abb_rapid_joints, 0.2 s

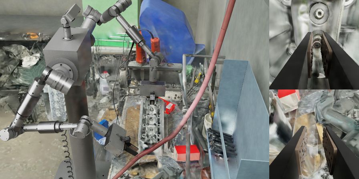R joints 61 -105 -69 -132 32 54 -10, 372 -437 157, 78 2 -62, 0 -100 -2, 19. L joints -54 107 70 -82 -28 -47 -114, 433 -6 126, 0 0 -100, -100 -4 0, 9. Camera 487 -1560 1301, -9 82 -56, 99 10 0
T_ROB_R: MoveAbsJ [60.5,-104.6,-68.8,-132.4,32.2,53.5,-9.8], vmax, fine, tool0;
T_ROB_R: g_MoveTo 19.2;
T_ROB_L: MoveAbsJ [-54.2,107.1,70.4,-81.6,-28.2,-47.2,-113.8], vmax, fine, tool0;
T_ROB_L: g_MoveTo 9.3;

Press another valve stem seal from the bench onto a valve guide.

T_ROB_R: g_MoveTo 19.4;
T_ROB_L: MoveAbsJ [-54.1,106.8,70.1,-82.2,-28.4,-46.4,-113.5], vmax, fine, tool0;
T_ROB_L: g_MoveTo 6.3;
